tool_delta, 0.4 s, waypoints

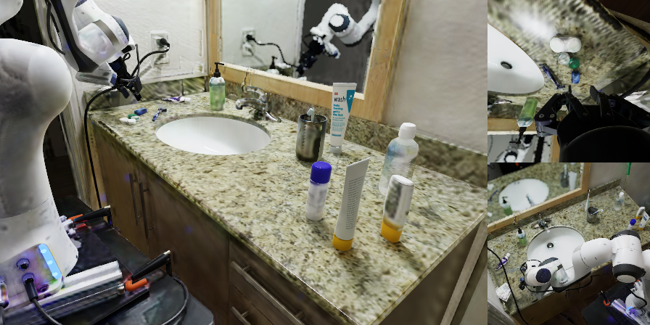R -389 303 1166, 19 84 51, -92 -3 40, 49. Camera 377, 1 43 90, 100 -2 0

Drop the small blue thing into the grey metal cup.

R516490551501499493501
